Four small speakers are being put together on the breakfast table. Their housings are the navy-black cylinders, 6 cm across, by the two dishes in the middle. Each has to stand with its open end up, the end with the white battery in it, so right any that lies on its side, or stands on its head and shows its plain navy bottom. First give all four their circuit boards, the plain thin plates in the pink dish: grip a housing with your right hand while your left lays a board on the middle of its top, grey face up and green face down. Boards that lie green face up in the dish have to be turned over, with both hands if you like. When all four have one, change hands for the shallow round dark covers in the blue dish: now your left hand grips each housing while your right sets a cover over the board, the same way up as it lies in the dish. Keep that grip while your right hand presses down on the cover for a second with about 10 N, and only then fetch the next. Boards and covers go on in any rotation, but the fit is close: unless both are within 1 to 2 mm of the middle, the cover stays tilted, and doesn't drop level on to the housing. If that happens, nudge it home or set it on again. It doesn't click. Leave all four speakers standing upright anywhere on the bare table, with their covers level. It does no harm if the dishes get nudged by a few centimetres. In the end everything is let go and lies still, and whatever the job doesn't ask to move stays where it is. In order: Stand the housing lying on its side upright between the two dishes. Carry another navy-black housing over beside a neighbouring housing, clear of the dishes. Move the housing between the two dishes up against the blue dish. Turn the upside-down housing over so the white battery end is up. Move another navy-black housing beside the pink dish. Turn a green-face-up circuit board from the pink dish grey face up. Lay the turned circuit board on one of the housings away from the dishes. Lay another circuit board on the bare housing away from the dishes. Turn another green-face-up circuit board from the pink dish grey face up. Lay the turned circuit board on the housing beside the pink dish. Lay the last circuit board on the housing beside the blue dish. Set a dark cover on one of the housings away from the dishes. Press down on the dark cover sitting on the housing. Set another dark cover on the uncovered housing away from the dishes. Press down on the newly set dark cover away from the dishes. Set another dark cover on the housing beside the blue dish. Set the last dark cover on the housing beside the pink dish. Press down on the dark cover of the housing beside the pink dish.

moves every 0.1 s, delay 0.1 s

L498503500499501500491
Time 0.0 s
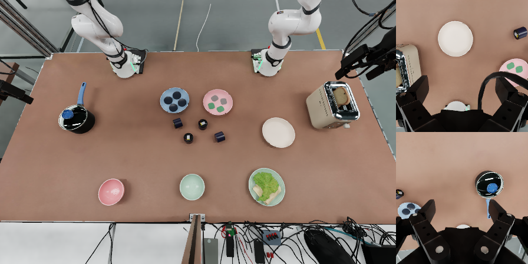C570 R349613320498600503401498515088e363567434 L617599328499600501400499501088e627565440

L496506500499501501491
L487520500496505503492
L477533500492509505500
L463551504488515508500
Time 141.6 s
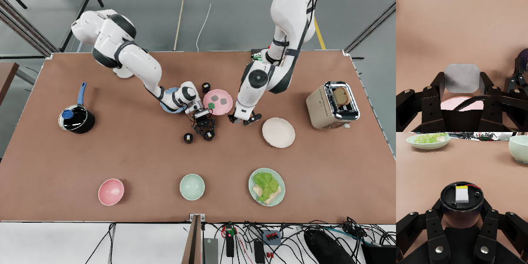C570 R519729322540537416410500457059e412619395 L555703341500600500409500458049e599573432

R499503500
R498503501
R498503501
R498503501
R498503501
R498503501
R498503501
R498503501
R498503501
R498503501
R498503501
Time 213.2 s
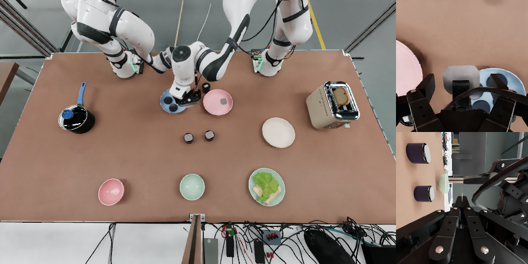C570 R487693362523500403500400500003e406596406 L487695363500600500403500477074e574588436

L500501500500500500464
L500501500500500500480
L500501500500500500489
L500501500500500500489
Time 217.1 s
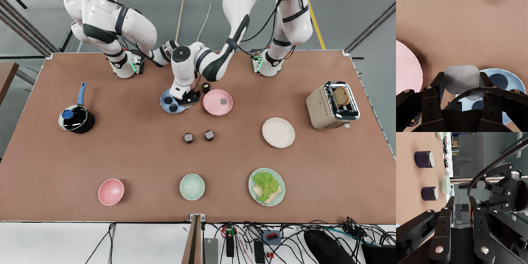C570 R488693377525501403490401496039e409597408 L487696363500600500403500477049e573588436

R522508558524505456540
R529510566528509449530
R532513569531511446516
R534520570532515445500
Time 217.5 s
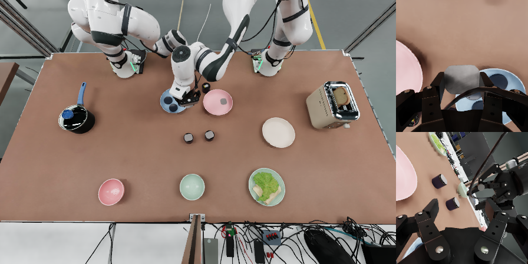C570 R497692395526513404443422474083e413603407 L487696363500600500403500477049e573588436

R534527571533517445500
R531539568532519450500
R528549565531520455500
R520556549524517467500
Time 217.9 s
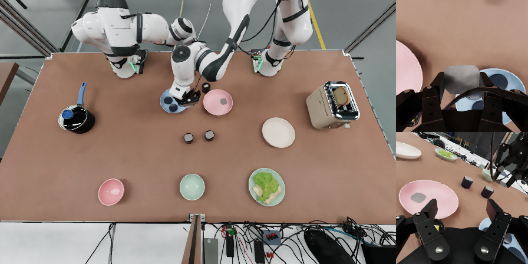C570 R508698416526528408408478467082e421615406 L487696363500600500403500477049e573588436

R513558536518514478500
R506555520510510489500
R503552509505506495500
R501544504502503498500
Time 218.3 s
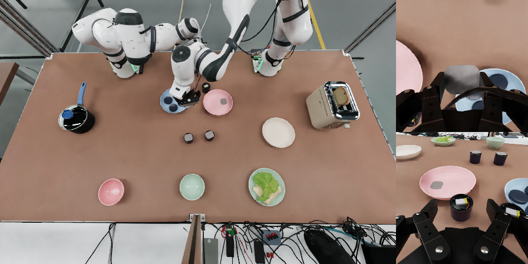C570 R511713424522537410403500476082e429629408 L487696363500600500403500477049e573588436

R501537504
R502525505
R503515507
R503508507
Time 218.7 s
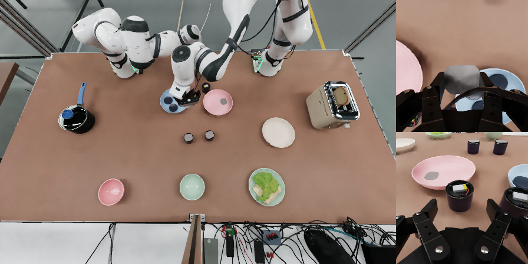C570 R510721423520537409402501479082e431634409 L487695363500600500403500477049e573588436

R503505507
R502505507
R502505507
R502505507
R502505507
R502505506
R502505506
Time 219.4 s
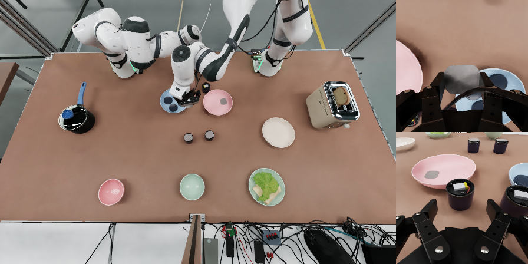C570 R511722424521537409402501478082e431635410 L487695363500600500403500477049e573588436

R501504504
R501503502
R501503501
R500503501
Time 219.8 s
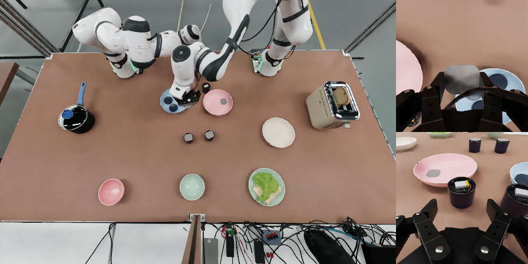C570 R511722425521537409403501478082e432635410 L487695363500600500403500477049e573588436

R500503501
R500503501
R500503501
R500503501
R500503501
R500502501
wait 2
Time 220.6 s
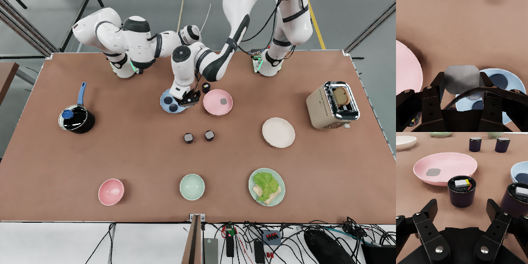C570 R511723425521537410403501477082e432635410 L487696363500600500403500477049e573588436

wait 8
R500501498
R500501496
R502504489
R504507483
R506509475
R507510470
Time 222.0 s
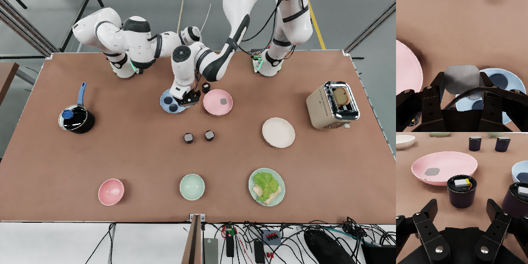C570 R512725422520537409402501478082e431636410 L487695363500600500403500477049e573588436

R508509467
R508509467
R507506474
R506503480499497502500
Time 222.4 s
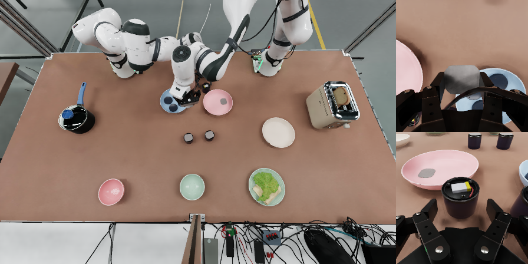C570 R513729413520538409402502480082e429636407 L487695363500600500403500477049e573588436

R505499489499497502500
R505497495499497502500
R504496498499497502500
R504495498499497502500
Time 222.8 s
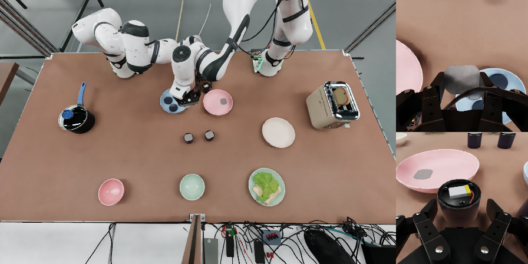C570 R514730410519538410402502480082e429637406 L487695363500600500403500477049e573588436

R504495498499497502500
R504495498499497502500
R504495498499497502485
R504495498499497501485
R503496498499498501485
R501497498
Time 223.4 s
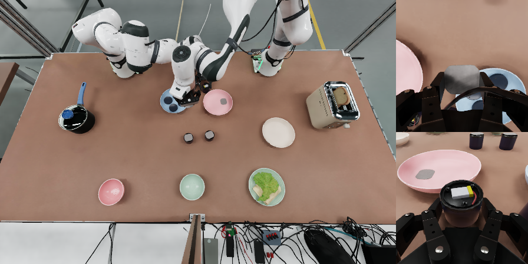C570 R515729410521537410402501478067e429637406 L487695363500600500403500477049e574588436

R500497498
R500497498
R500497498
R500497498
R500497498
R500498498
R500498499
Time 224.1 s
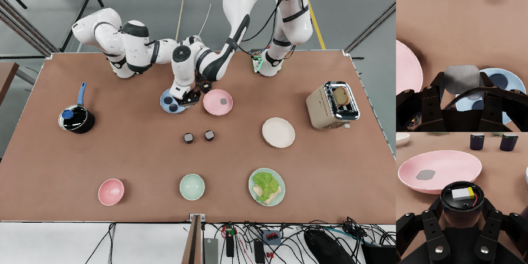C570 R515729410521537409402500478067e428637406 L487695363500600500403500477049e574588436

hold
hold
R500499502
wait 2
R499499501500500500495
R499500500500500500495
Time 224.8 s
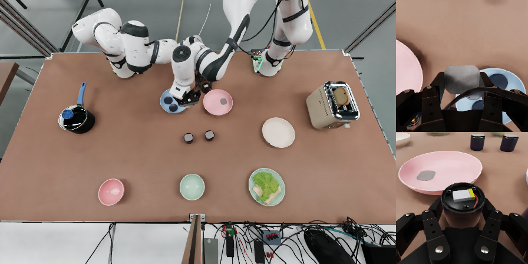C570 R515729410521537410403500478066e428637405 L487695363500600500403500477049e574588436

R499500500500500500495
hold
hold
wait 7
R499500501500499500484
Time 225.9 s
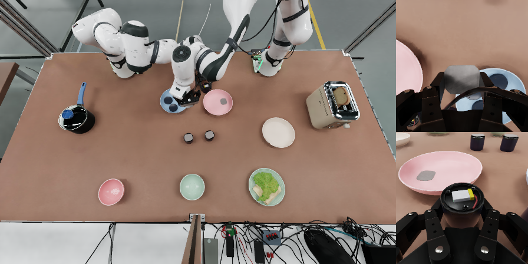C570 R515729410521537410403500478061e428637405 L487695363500600500403500477049e573588436

R499500501500499500484
R499500500500500500485
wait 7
R499500500
R499501500
R499502500
R499502500
R499502500
R499502500
R499502500
R499502500
R499502500
R499502500
R499502500
R499502500
R499502500
R499502500
R499502500
R499502500
R499502500
R499502500
R499502500
R499502500
R499502500
R499502500
R499502500
L501501503
R499501500 L503501506
L511505521
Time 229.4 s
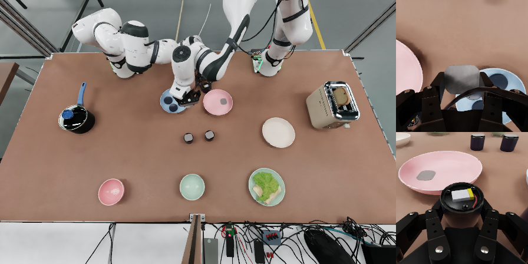C570 R515729410521537410403500477060e428637405 L487696363500600500403500477049e574587437

L519508535
L530511557
L539513572
L547513581
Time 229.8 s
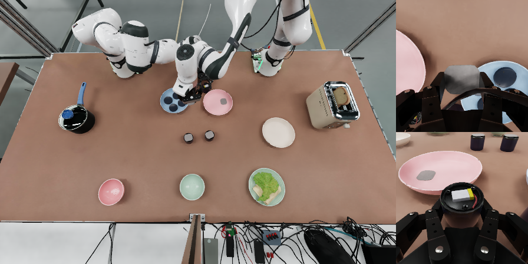C570 R515729410521537410403500477060e428637405 L491701374499600501402499478049e578583441

L552513584
L554512582
L553512579
L546517567
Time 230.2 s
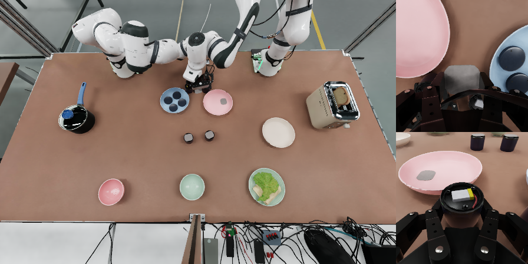C570 R515729410521537410403500477060e428637405 L504707399500600500402500478049e588575448

L539521556
L527525535
L517528519
L508522506
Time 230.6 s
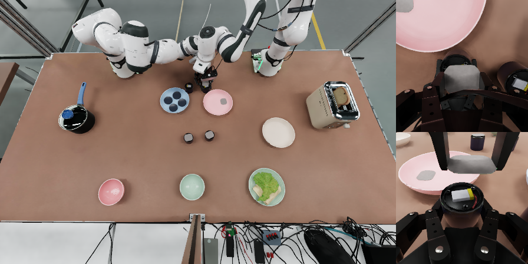C570 R515729410521537410403500477060e428637405 L514714414500600501402500479049e594571451

L502517501
L498514498
L496514498
L495513498
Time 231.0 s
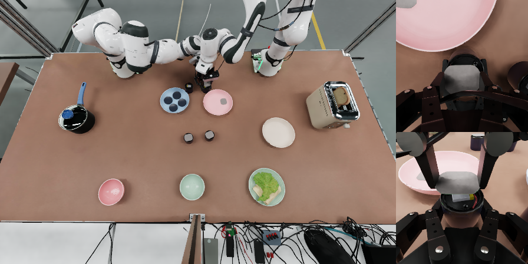C570 R515729410521537410403500477060e428637405 L515717415500600500402500479049e593572452

L496513497
L496511497
L496509496
L496507496
